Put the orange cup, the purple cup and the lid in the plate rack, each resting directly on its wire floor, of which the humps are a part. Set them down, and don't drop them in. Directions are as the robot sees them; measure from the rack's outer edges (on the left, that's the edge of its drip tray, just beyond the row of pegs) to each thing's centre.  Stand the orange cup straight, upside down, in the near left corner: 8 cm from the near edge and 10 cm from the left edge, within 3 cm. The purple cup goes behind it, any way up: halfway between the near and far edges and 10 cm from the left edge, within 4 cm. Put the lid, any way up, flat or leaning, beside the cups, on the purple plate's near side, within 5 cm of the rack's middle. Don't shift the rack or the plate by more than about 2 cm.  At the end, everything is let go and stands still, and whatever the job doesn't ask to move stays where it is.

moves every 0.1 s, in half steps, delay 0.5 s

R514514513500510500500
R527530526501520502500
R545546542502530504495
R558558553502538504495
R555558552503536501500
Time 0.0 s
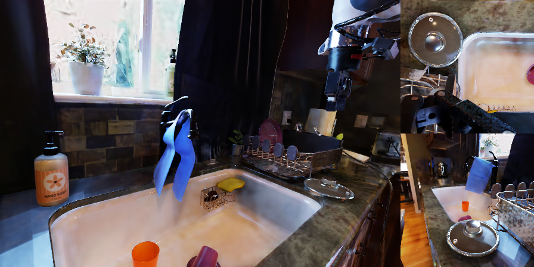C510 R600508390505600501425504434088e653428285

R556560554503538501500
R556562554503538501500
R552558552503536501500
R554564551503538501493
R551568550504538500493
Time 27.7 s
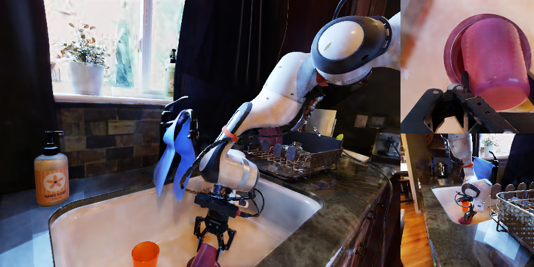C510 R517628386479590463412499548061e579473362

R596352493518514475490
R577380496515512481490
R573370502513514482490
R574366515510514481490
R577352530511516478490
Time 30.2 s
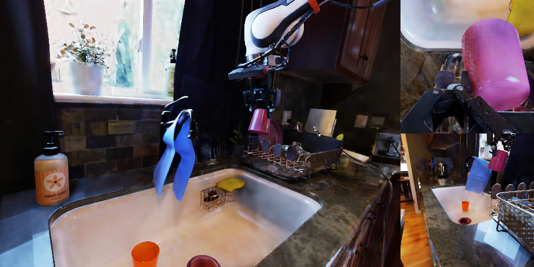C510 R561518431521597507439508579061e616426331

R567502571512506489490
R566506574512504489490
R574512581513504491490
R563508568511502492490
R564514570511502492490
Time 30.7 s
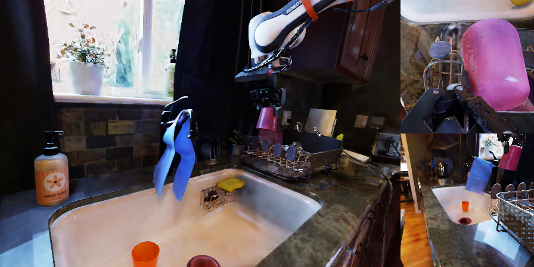C510 R572516441528596511443507582061e615427334

R563516568512500489490
R561518569512500489490
R558516562511500490490
R548518552510500493490
R537518544508500494490
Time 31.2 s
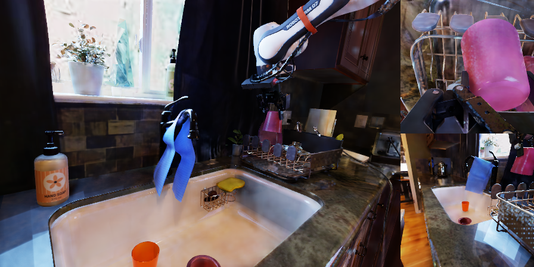C510 R581520452531594515446505584061e614429337

R530516536508500494490
R528512531506500494490
R526510527506500494490
R525506525506500494490
R525506525506500494490
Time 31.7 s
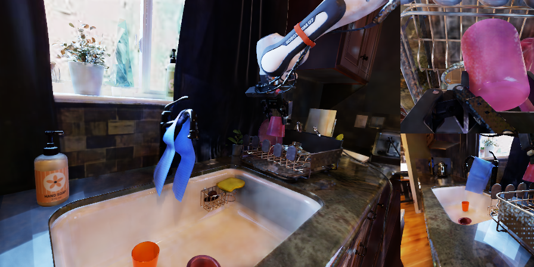C510 R589524460534592519446502584061e612430341

R526506524506500494490
R526504523507502496490
R524498519507502496490
R522494516506502494490
R521492514504502495490
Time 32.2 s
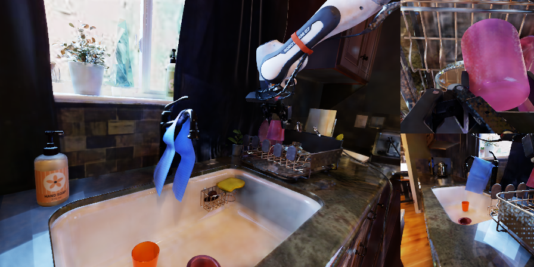C510 R590529463535591521446502584061e611432343

R520490512505502497490
R520490512505502497490
R520490512505502497490
R520490512505502497490
R519490510504502495490
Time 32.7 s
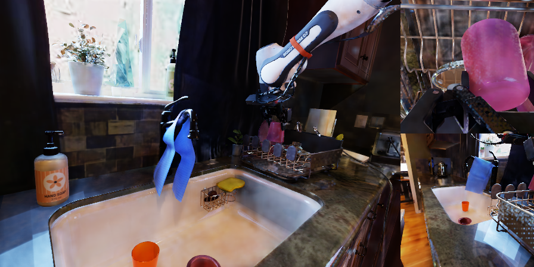C510 R591531465535591522446501584061e610433344

R518492509505502497490
R514492506
R512492505
R514494504
R514494504
R514494504
R514494504
R513494502
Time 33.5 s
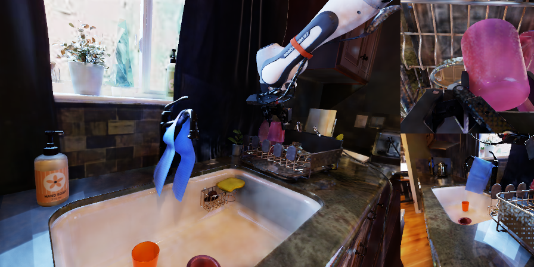C510 R592531466536591523446501584061e610433344

R510496502
R506496499
R504498498
R504498498
R504498498
R504498498
R504498498
R503498496
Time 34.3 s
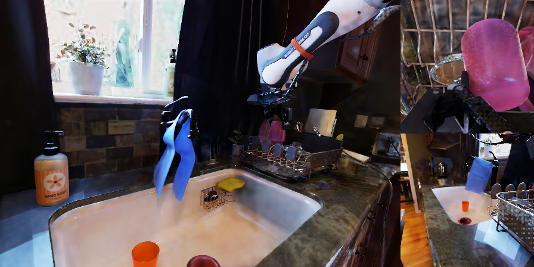C510 R593530467537590524446500584061e610433345

R503498496
R503498496
R501498497
R501504497
R498510496
R497514499
R496518500
R496520502
R495520503
R495522503
R496522505
R496524505
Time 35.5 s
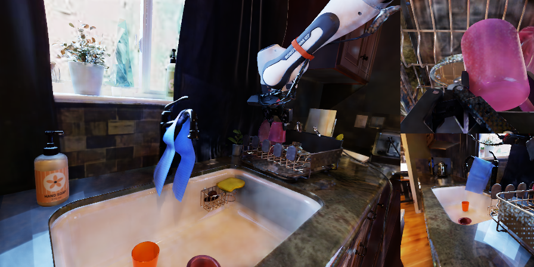C510 R594531467537590524446499584061e610433345

R497526504
R497526504
R497526504
R497524504
R497524504
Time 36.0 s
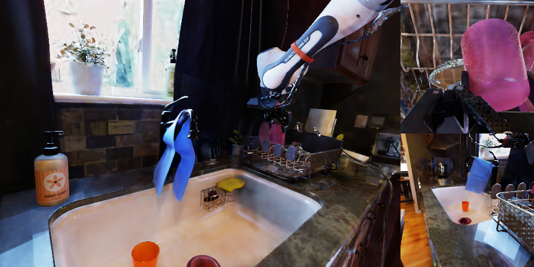C510 R593534466537590524446499584061e609433345

R497524504
R497526504
R497522504
R497522504
R497522504
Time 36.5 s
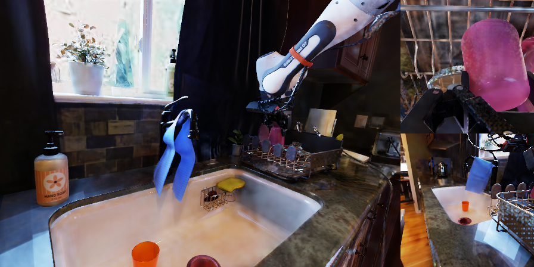C510 R593538466537590524446499584061e608434346

R497518504
R496520502
R495522503
R494524501
R491524500
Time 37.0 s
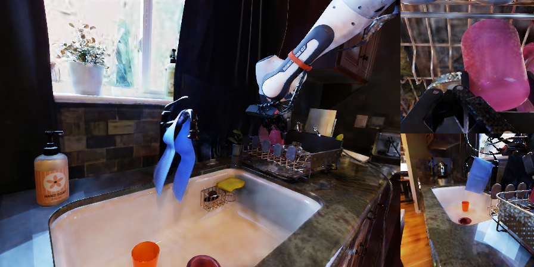C510 R593541466537590524446499584061e607435347

R491526500
R488526499
R488526499
R491520500
R491518500
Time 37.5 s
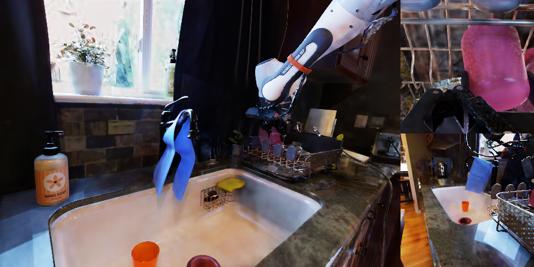C510 R593544466537590524446499584061e607436348

R493518499
R493520499
R494522501
R494524501
R494524501
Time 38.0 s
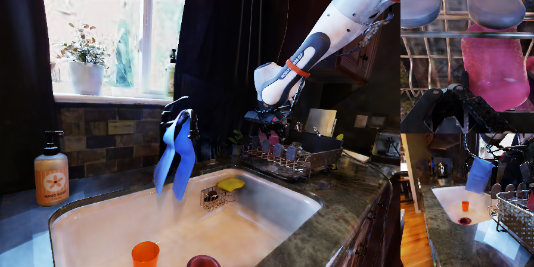C510 R592548466537590524446499584061e605437349

R495524503
R495524503
R495518503
R495518503
R495518503
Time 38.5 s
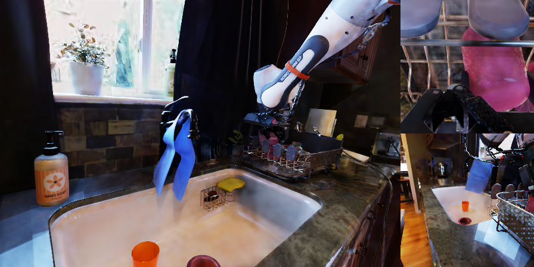C510 R592550466537590524446499584061e605438349

R495518503
R500500500
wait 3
R499500498500500500514
R499500498500500500513
R499500498500500500513
R500498500500500500506
hold
R500496500
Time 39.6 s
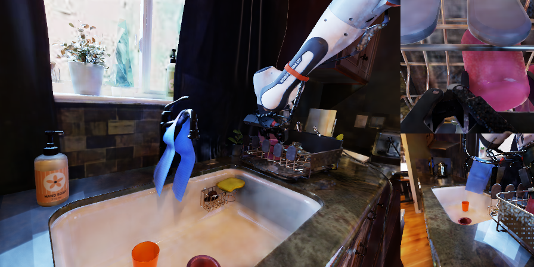C510 R592551466537590525446499584061e604438350

R500496500
R500496500
R500496500
R500496500
R500496500
R491470496
R483442489
R475412466501498502500
R471388441498496501500
R478398415499494503514
R487418394497490504514
R497442379497490506510
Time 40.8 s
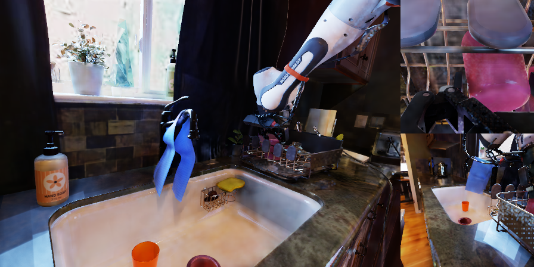C510 R592551466537590525446499584074e605437349

R506466400496492505500
R502474397496492505500
R497478395496490505500
R489480388498488505500
R493482409498490505500
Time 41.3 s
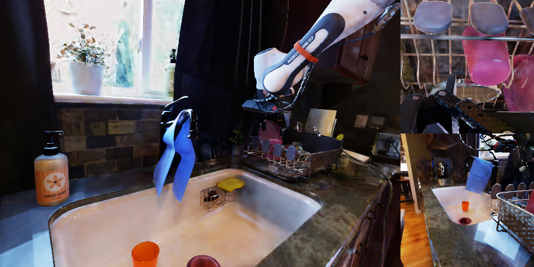C510 R586536459533590528442496582087e611431341

R485488408499490507500
R479496409499488507500
R469502403499488507500
R475504423499490507500
R470510426499490507500
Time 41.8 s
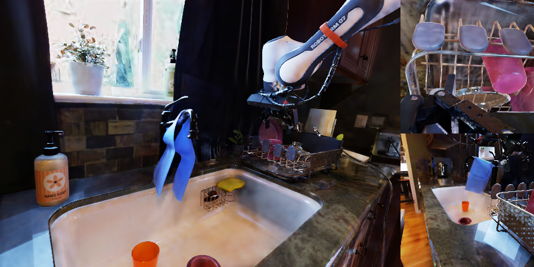C510 R583532443529591530437494578088e622425330

R466514427501488506500
R456520421501488506500
R466516436501490506500
R464518435501490506500
R462520436501490506500
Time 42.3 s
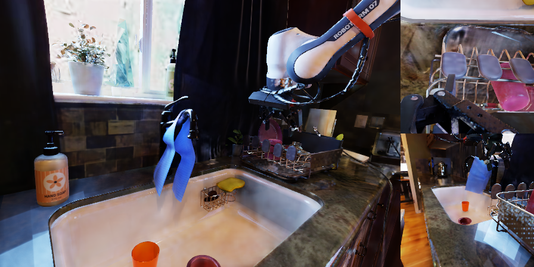C510 R578532430524592531433493574088e629423323

R454524429501490506500
R464518444500492504500
R463520443500490504500
R460522442501490506500
R454526434501490506500
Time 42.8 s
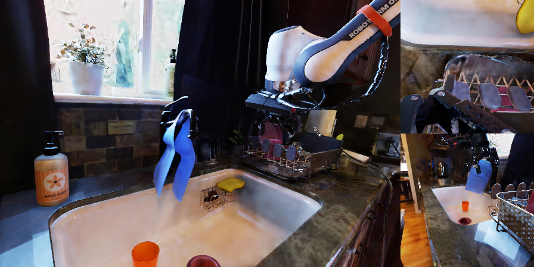C510 R570536418519593533428490569088e632422320

R465520446500492504500
R462522445500492504500
R458524445501490506500
R451530438503490505500
R462524450502492504500
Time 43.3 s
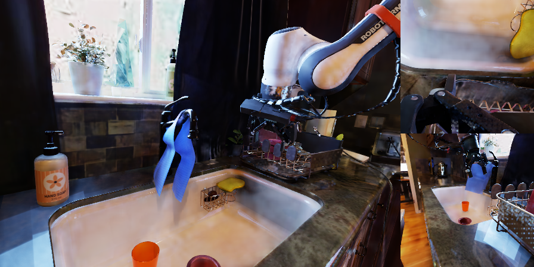C510 R560542407513593534424487564088e631422318

R460528449502492504500
R455530449502490504500
R447536442502490504500
R458530454501492502500
R455532454501492502500
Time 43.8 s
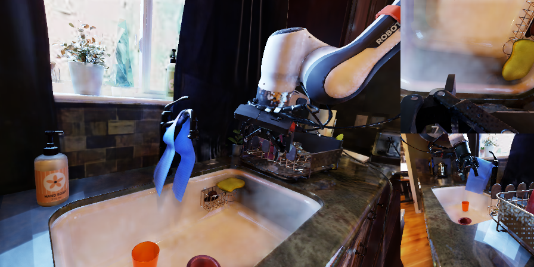C510 R552546395507593536421484559088e630422317

R451534451502492504500
R443536444502490504500
R457530457501492502500
R454534456501492502500
R446534458502492504500
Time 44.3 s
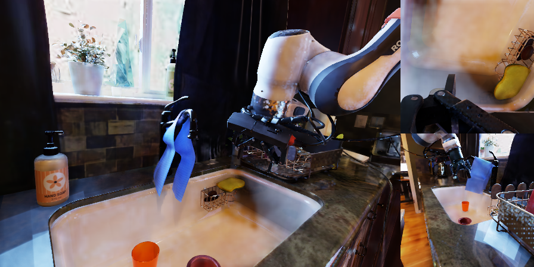C510 R544551386503593537418481554088e627422317

R436538452502490504500
R448530466503494501500
R440532468503494501500
R434536469503492501500
R424540463503492501500
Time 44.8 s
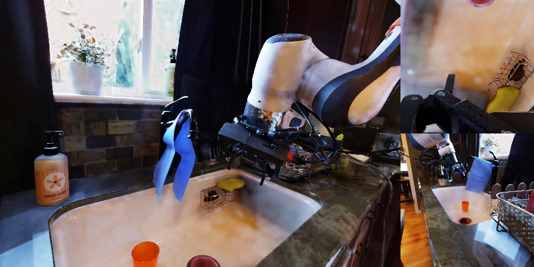C510 R535556374498593538415479548088e621423318

R417548462502490499500
R411552464504490498500
R409552469504492498500
R406556477503492496500
R405556482503492496500
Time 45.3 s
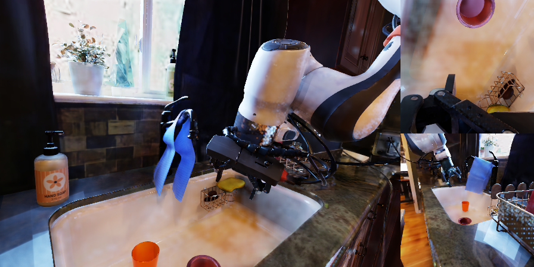C510 R526562365494592538412477542088e613425319

R409556489503492494500
R408558497505494493500
R406560502504492491500
R411558506506492490500
R412560517509488486500
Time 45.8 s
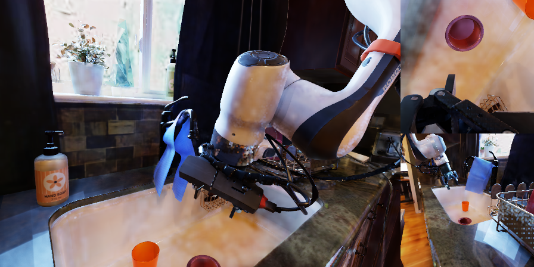C510 R512570357491592538410477536088e600430321

R414562525509486484500
R422558528509486482500
R426562539510482481500
R429564549511478478500
R441556547509480479500
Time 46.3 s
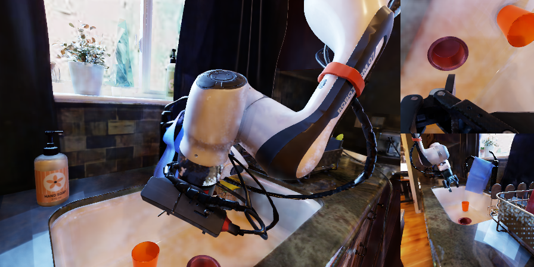C510 R497579353491592537408478531088e586438324

R447554553511480478500
R453550557511480478500
R458546558510482481500
R467538549509484484500
R472532546508486485500
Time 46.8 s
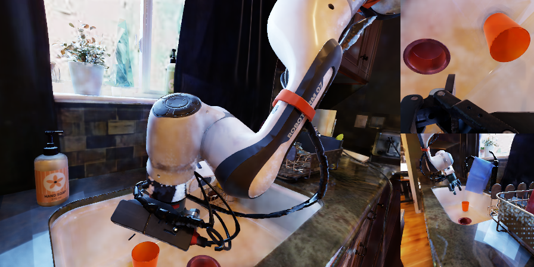C510 R484588358494591540403484520088e575449327

R478528539509488486500
R481522537509490486500
R484520533509490486500
R486518530509492486500
R488516529507492487500
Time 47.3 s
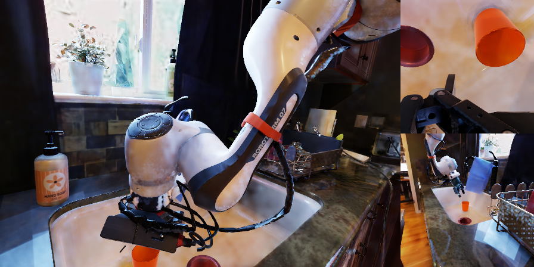C510 R477596365496590543401491509088e568459329

R488516529508492489500
R490516528508492489500
R493512526506494490500
R496510522506496490500
R499506519507498492500
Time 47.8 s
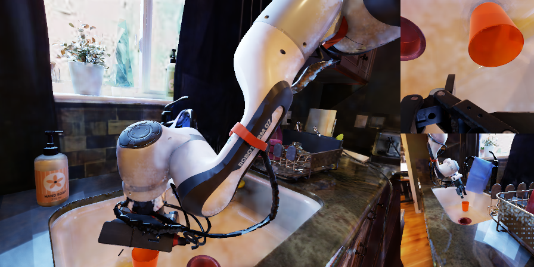C510 R474599368498589545400495504088e565465330

R501504515505498493500
R503504514505498493500
R503502514505498493500
R503502514505498493500
R503502514505498493500
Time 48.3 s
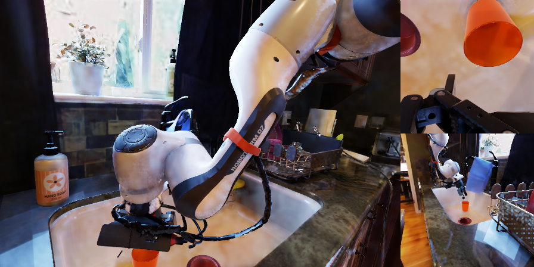C510 R472601370498589546400497501088e564467331

R503504514505498493500
R501504511503498494500
R501504506
R500502504
hold
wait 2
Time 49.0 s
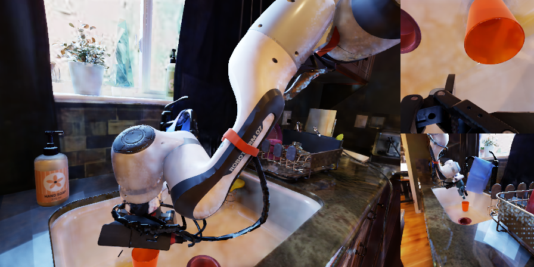C510 R473601372499589546400499501088e563468331

hold
hold
hold
hold
R500500496
hold
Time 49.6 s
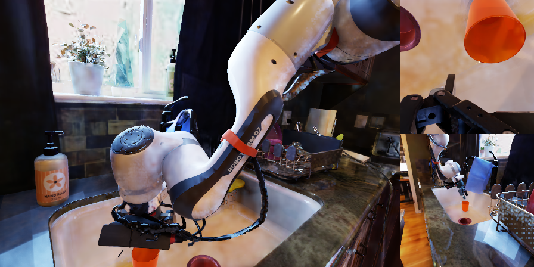C510 R472601372500588547400499500088e563468331

hold
hold
hold
hold
hold
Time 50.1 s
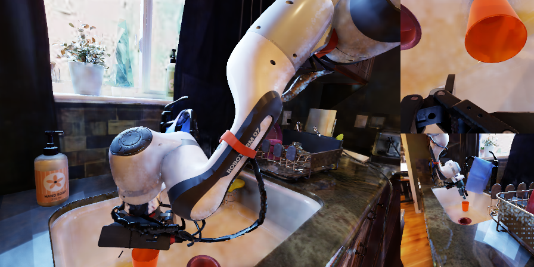C510 R472601372500588547400500500088e563469331

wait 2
R499522498
R495542496
R494566497
R491580496
R487580498
R484574499
R482558500501500506500
R483546502502500508500
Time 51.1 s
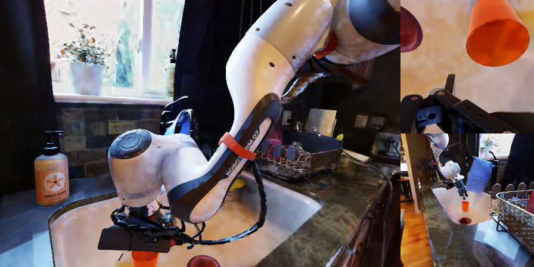C510 R473604372501588547400501500088e562470331

R495544498
R501544497
R505544497499502503460
R510542497496502502460
R510538497497502504460
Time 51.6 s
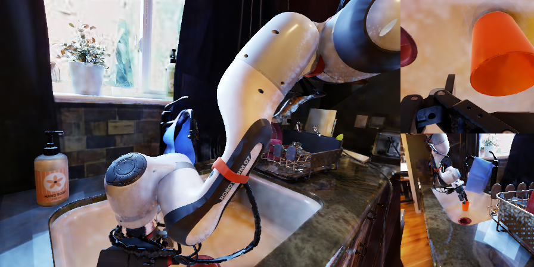C510 R472614372502588548400502500088e559479330

R500522500498502505460
R491508500499500507460
R488502499499500507460
R488502499499500507460
R491504500499500507465
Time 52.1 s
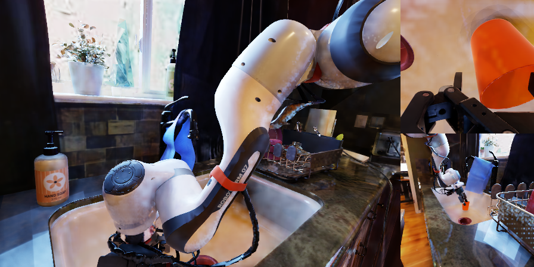C510 R472618372502588548400503500069e558481330

R493504499498500505475
R493506499498500505485
R495506498498500505492
R498508496498500505492
R498510496498500505492
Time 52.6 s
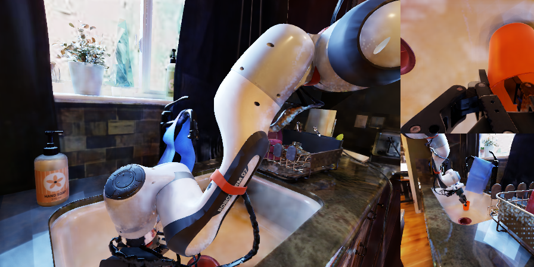C510 R473619372503588548400503500021e558483330

R498510496
R498510496
R498510496
R498510496
R503484494
R510456488
R529426482498504501492
R549396477497506499493
R582382470497514499493
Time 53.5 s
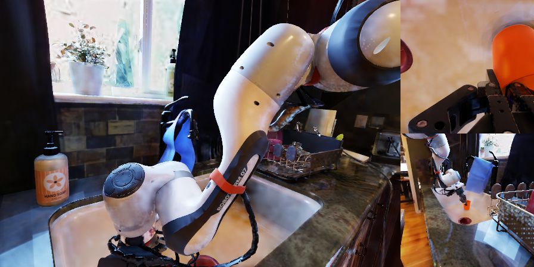C510 R472619372502588548400502500008e558482330

R610376464495522498493
R601404469495518496493
R615406464494522497493
R624404461492526497493
R633392452490534503493
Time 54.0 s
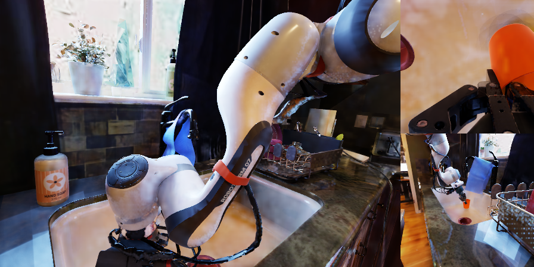C510 R472613371500588547400500501008e559477329

R606406460493526504493
R608396456492528506493
R608388448490534515493
R612376438486540521493
R589398451489530517493
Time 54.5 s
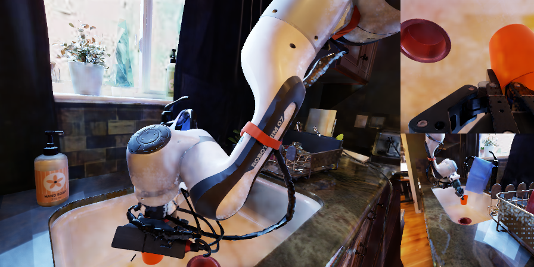C510 R486599367505590544401499514007e568459327

R599398461486530521493
R612400472482532525493
R620410487479530525493
R624416500478526523493
R620422505479520520493
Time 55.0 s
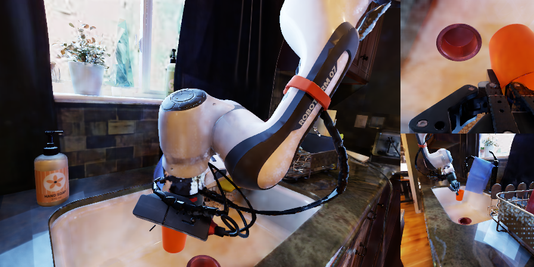C510 R501584359506592538406492533007e582443324

R596440501485512515493
R591446506485510515493
R591452513484508513493
R597454521482508514493
R581458521486506512493
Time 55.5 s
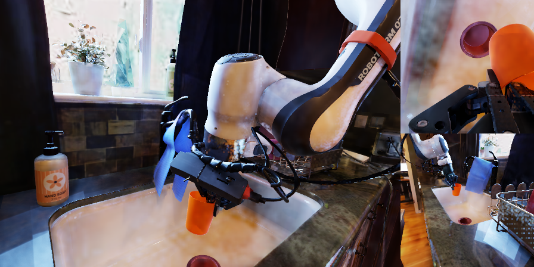C510 R515571357500596529415485550007e599430322

R584458521487506514493
R585458520487506514493
R592458524484506513493
R576462519486504512493
R577462518486502512493
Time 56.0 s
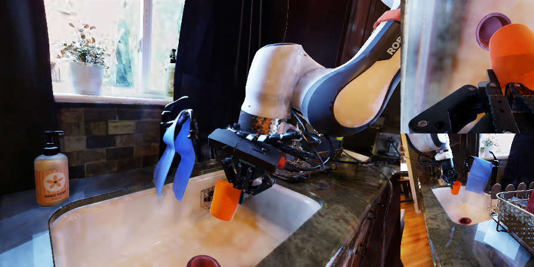C510 R531564361494598517422485561007e617424318

R582462518483504511493
R592462519481504512493
R576464512482502509493
R577462509482502509493
R579462508481504510493
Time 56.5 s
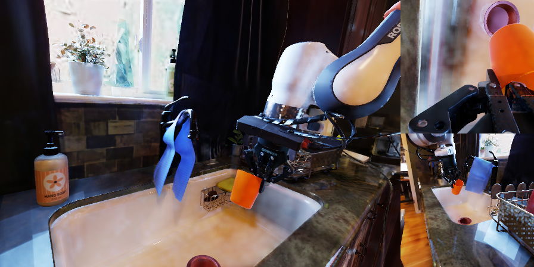C510 R545559368488599508427486567007e630422316

R586462513479504511493
R570466508481502512493
R570468508481502512493
R573470509481502512493
R582470513480504513493
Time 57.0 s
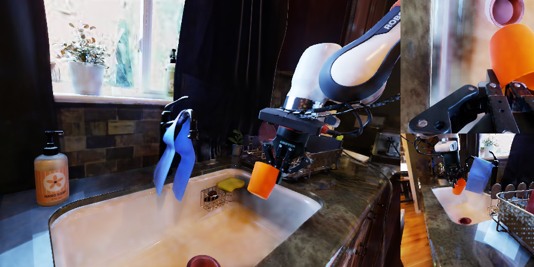C510 R558556374484599500431488571007e642422314

R565472508483502511493
R566470513483502511493
R566470517483500511493
R574472524481502512493
R560474520486500512493
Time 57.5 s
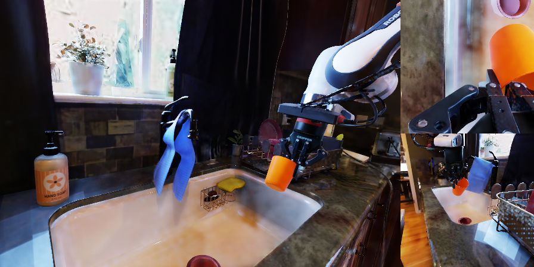C510 R573553380479597492435492575007e651423311

R561478522486500512493
R564484523488500511493
R573486527485500510493
R562488524489498508493
R564494527489498508493
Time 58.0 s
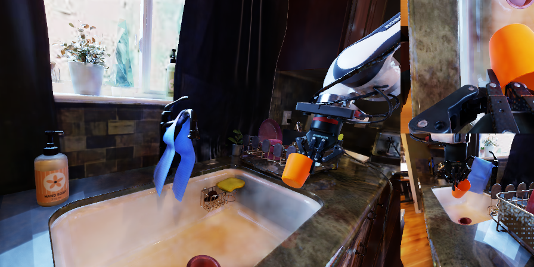C510 R585551385475596485438496578007e656424310

R568500530489498508493
R577506534489498508493
R562504528489498506493
R561516529491496505493
R555522527491496505493
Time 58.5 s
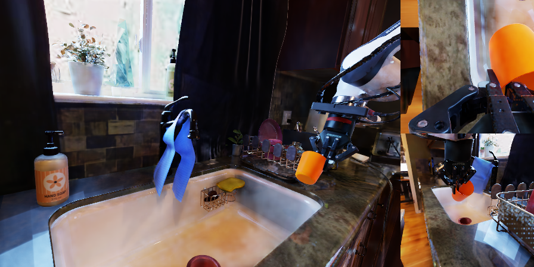C510 R600550391469593480440498580007e658425310

R552528527491496505493
R544528524491496505493
R529528521492496502493
R517526516494494501493
R508522511496494500493
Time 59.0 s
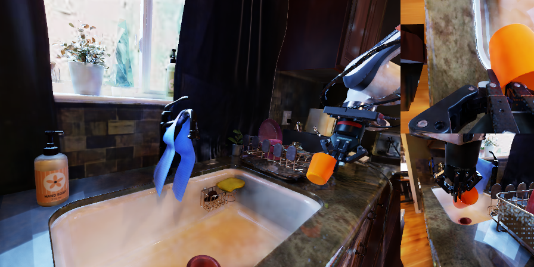C510 R612552396466591477441498581007e655424314

R505518509496494502493
R503514510496496502493
R503510510
R502510508
R500508509497496504493
